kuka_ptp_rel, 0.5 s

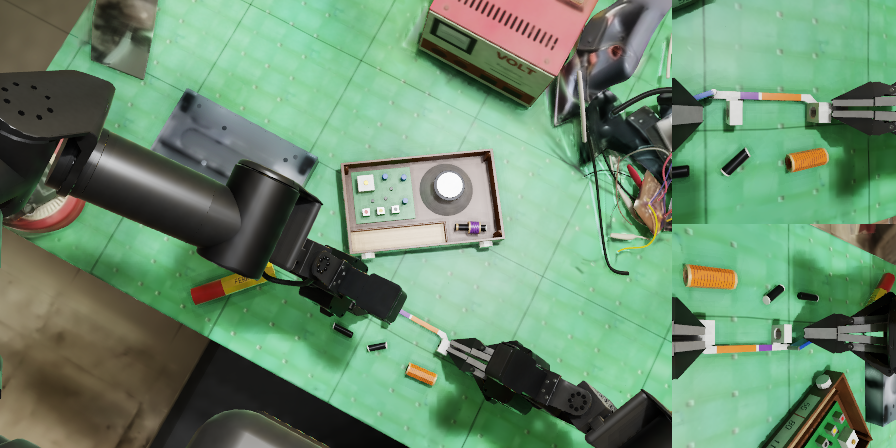R joints -35 -57 90 -93 -23 -3 27, 273 -130 35, 0 71 -71, 100 0 0, 5. L joints -56 38 -110 -105 39 31 -8, 268 25 30, -2 -51 -86, -100 1 1, 0. Camera 202 35 1059, 14 8 -99, 48 -88 0

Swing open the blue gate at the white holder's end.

R: PTP_REL {A1 -0.02, A2 0.00, A3 -0.01, A4 0.05, A5 -0.02, A6 0.00, A7 0.02}
R: GRIP(0.0)
L: PTP_REL {A1 -0.78, A2 -0.69, A3 0.35, A4 3.32, A5 -0.32, A6 -1.79, A7 -2.58}
